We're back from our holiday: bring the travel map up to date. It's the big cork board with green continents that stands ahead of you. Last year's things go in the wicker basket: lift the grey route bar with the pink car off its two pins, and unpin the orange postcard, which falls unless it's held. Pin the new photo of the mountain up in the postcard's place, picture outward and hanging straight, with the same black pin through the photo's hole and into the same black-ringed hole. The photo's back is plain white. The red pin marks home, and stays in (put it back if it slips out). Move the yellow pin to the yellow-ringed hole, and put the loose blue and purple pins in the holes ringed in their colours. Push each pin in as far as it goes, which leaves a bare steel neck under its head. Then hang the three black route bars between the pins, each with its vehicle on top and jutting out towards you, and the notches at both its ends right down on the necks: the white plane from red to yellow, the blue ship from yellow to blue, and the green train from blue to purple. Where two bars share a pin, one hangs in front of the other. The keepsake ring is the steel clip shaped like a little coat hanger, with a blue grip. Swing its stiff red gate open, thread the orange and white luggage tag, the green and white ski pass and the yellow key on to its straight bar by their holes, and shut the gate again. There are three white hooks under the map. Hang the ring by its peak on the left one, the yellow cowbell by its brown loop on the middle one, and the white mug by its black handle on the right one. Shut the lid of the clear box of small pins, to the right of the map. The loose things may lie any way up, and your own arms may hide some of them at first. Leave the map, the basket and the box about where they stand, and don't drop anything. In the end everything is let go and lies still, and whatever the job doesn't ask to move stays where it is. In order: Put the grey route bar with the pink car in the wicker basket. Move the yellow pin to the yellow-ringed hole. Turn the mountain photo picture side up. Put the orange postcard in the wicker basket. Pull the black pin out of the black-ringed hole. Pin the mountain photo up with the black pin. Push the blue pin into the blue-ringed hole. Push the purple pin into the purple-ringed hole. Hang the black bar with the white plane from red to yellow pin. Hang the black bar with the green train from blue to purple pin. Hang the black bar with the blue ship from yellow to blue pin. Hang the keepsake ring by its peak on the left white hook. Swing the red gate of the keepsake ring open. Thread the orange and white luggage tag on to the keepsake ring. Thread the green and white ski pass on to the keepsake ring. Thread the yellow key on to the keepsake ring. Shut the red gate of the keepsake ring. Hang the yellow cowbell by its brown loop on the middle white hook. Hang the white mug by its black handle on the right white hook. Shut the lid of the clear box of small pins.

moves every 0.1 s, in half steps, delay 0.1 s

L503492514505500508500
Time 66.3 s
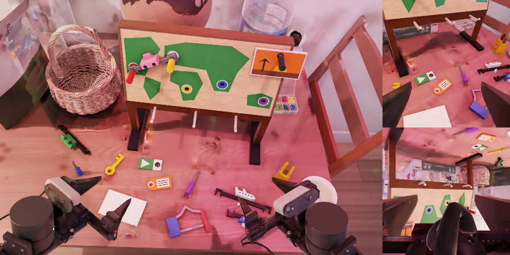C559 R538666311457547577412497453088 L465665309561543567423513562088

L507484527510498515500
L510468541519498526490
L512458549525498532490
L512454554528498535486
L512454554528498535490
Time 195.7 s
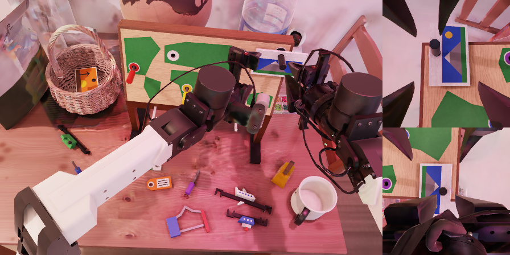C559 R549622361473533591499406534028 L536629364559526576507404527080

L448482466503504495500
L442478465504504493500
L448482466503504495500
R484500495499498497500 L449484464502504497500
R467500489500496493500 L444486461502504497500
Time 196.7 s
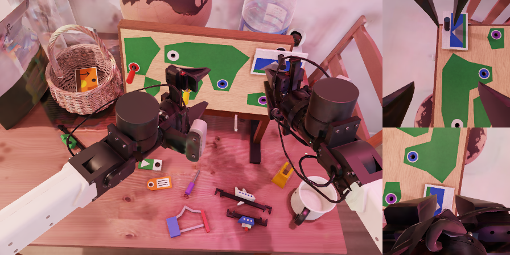C559 R536623357469535589487406532028 L509621346563518575501403523080

R438524479509492477500 L442486460
R435526479509492477500 L443490459501504498500
R437526480511492478500 L442492457501504498500
R439532481512492477500 L442490457501506498500
R439534481512492477500 L441490459501506498500
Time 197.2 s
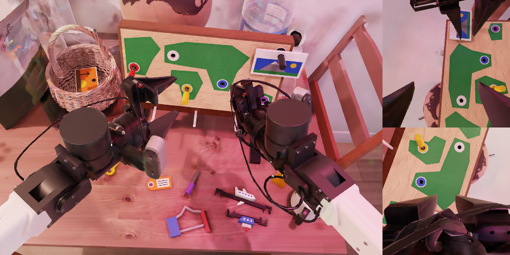C559 R520630350467534588468408523028 L494616336565514575498402520080

R439534481512492477500 L445492460501504498500
R439536481513494475500 L447494461501504498500
R440536483515494476500 L447494461
R440538483514494478500 L454494465500504500500
R440538483514492478500 L459498468500504500500
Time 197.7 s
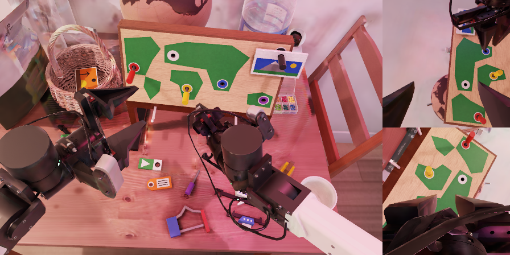C559 R506638345466532588451414513028 L481612328566510574495402518080

R442538484514492478500 L462500470500504500500
R442538484515494476500 L469500474
R442540484515494476500 L474500477498504499500
R443542482515494476500 L476504481
R444544485515494476500 L488504486
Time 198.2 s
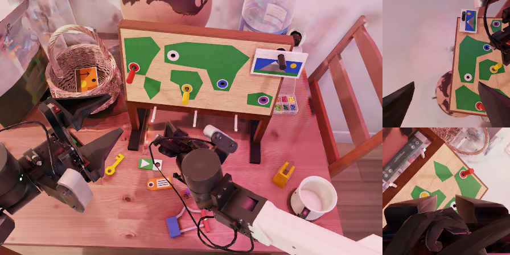C559 R491648341465529589436423499028 L472610322567508573494402516080

R442544484515494476500 L498506492
R444546485514494478500 L499508497
R443544486515492479500 L499506497
R443542486515494479500 L499506497
R443544486514494478500 L499506497
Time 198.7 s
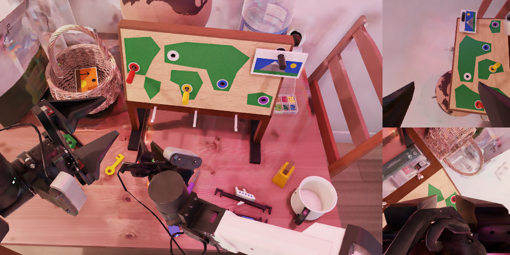C559 R477659336463526589423437487028 L470609321568508573494402517080

R443544486515494476500 L499506497
R443548489515494476500 L502506497
R442550488515494479500 L502506497
R443552489515494479500 L501504498
R445552490514494478500 L499504497
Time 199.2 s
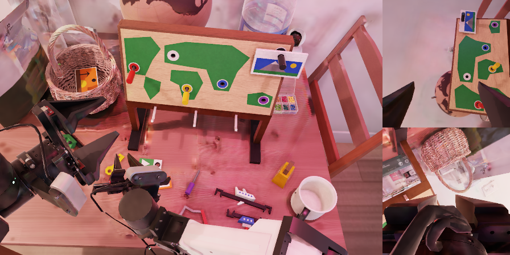C559 R461672333461522590414456474028 L470610321568508573494402517080

R444552492514494478500 L499504497
R446554493514494478500 L501504498
R446558493514494478500 L501504498
R448558494512494477500 L501504498
R448560497512494477500 L501504498
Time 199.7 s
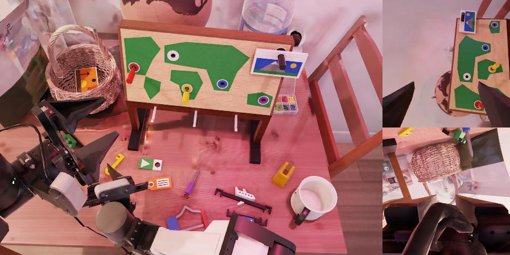C559 R448684332459519589410474465028 L470610321568508573494402517080

R451560500511494478500 L501504498
R455556501510494480500 L501504498
R464550502508494484500
R471542501506496487500
R477538500505496489500
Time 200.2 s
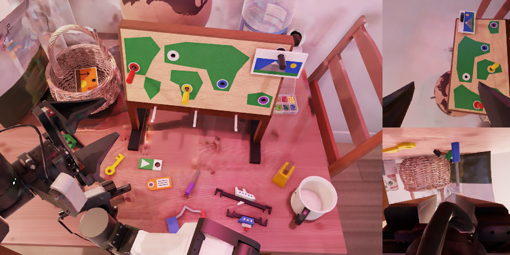C559 R438695333458517589409491459028 L470610321568509573494402517080

R480534497503496490500
R486530496500496493500
R488526500500498496500
R490524501500498496500
R490528501499498495500
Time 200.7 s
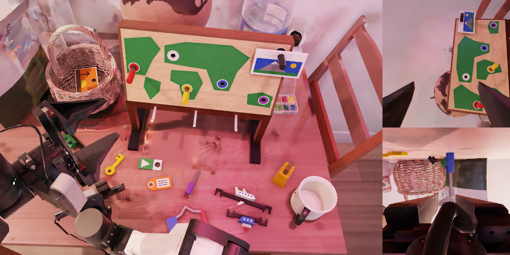C559 R434699333457517589410496457028 L470610321568509572494402518080

R491526504499498495500
R491526504
R495526504500500496500
R498522499
R501518498
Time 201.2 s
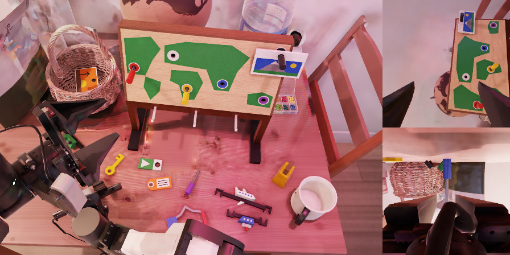C559 R432701334456517588410498456028 L470610321568509572494402518080

R501514498
R501514498
R501514498
R501510498
R501506498
